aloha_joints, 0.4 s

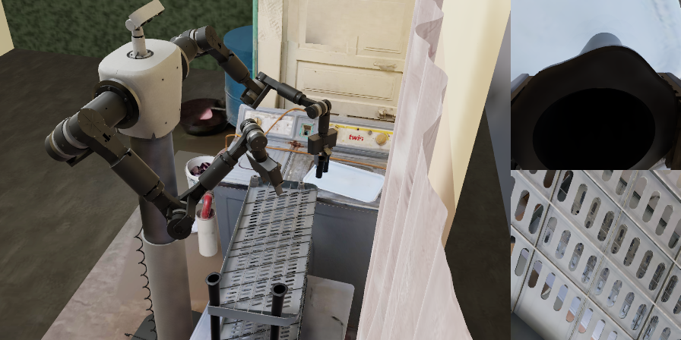R joints -51 97 64 -98 22 116 -14, 499 -42 624, 19 28 -94, 81 -59 -1, 79. L joints -114 -58 128 -84 -39 86 9, 541 540 378, 0 1 -100, -58 -82 0, 47. Camera 963 -1469 1715, -29 77 -56, 94 35 0
[-1.983, -1.008, 2.229, -1.461, -0.681, 1.503, 0.148, 0.58, -0.897, 1.692, 1.125, -1.702, 0.392, 2.016, -0.244, 0.99]

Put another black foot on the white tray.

[-1.982, -1.018, 2.229, -1.418, -0.684, 1.476, 0.179, 0.11, -0.903, 1.687, 1.125, -1.704, 0.395, 2.014, -0.249, 1.00]
